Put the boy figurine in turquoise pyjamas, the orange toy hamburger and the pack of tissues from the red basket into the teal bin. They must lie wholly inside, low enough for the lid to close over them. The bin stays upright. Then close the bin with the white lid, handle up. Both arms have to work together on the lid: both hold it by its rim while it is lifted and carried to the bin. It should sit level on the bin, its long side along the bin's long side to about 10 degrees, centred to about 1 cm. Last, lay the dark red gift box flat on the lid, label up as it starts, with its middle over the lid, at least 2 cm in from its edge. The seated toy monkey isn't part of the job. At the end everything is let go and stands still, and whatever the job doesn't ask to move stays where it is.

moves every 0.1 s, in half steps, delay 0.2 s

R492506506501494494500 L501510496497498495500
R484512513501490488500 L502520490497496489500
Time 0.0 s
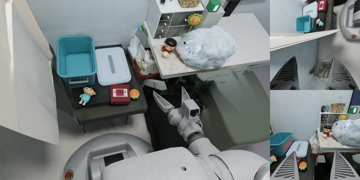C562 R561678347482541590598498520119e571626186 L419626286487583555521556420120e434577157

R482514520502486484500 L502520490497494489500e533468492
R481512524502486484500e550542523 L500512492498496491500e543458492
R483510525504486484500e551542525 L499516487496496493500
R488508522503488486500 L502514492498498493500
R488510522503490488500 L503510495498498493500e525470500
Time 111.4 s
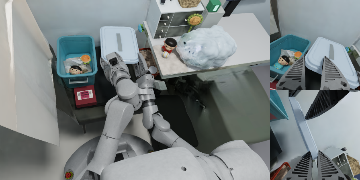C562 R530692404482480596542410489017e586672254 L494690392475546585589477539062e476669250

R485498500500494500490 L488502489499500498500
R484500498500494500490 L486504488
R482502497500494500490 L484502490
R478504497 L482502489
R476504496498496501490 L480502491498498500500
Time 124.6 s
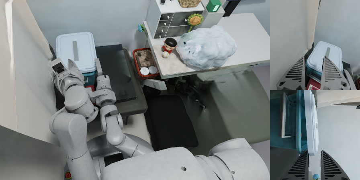C562 R480700391478514596497401513040e560672250 L447676365462553576580478555062e477671235

R514506479 L515484481501500494500
R510504484 L514490487
R510504486 L513492491501500494500
R510504486 L513492491e522494493
R510506486 L513490491
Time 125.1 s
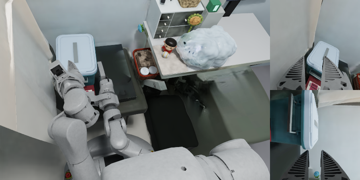C562 R483701387477513596497401513040e563672247 L448673361463554576579476556062e481670234

R510506486 L509494490501500496500
R511504488 L506496493
R511502488 L505498497
R511500490 L504498499
R508498492
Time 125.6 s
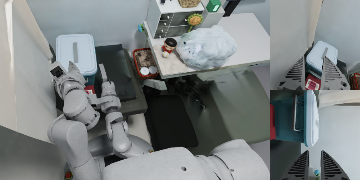C562 R485701385477513596497401513040e566672245 L450672360464554576579474556062e483670233

R508498492
R508500492
R506502491
R505500495
R505498495
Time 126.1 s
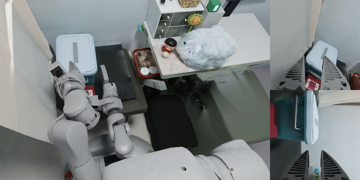C562 R487701383477513596497401513040e568672244 L450672359464554576579473556062e483669233

R503498495
R503498495
R503498495
R503498495
R503498495
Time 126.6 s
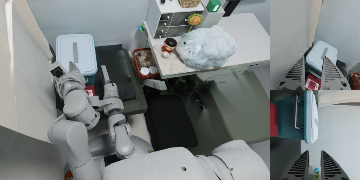C562 R488700382477513596497401513040e569672243 L450672359464554576579473556062e484669233

R503498495
R503498495
R503498495
R501498494
R501500494
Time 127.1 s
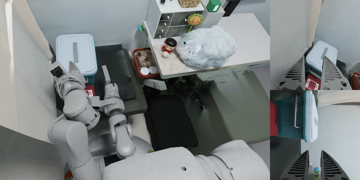C562 R488699382477513596497401513040e570672242 L450672359464554576579473556062e484669233

R501500494
R501500496 Le509496498
Le509496498
hold
hold
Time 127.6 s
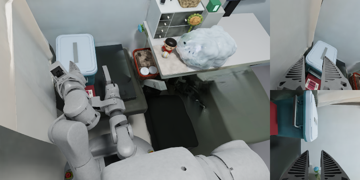C562 R489699381477513596497401513040e570672242 L450672360465554576579473556062e484669233

hold
hold
hold
hold
hold
R504504509495496503500 L503500505501504504500
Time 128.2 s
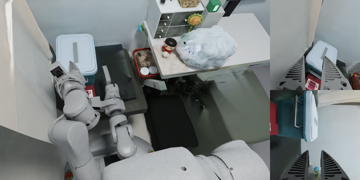C562 R489699381477513596497401513040e571672242 L450672359464554576579473556062e484669233

R505508520490490506500 L506500510501508511500
R509510523491492504500 L504500509499508510500
R509506523488492505500 L503500511498512514500
R511506530483492510500 L505500514499516518500
R514502533482490512500 L503502513501516521500
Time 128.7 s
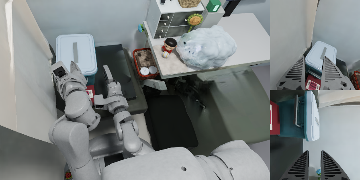C562 R490702384471520594499402521040e576672245 L452672361466552578584479551062e478671231

R514504524477492517511 L505502512500520525500
R517504521472496520511 L509502513499524529500
R516504510474500520514 L514502502499524527500
R516504504477502519509 L520498493500524523500
R513506499480502513505 L519500490500518516500
